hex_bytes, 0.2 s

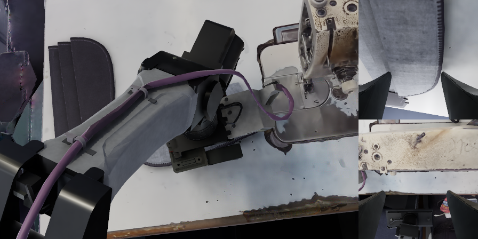R 211 417 291, -5 87 49, 100 1 8, 87. L -109 702 233, -4 99 11, 21 12 -97, 71. Camera 727, -14 92 35, 99 15 0

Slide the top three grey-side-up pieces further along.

8008008008008008000008008008058008008001D4
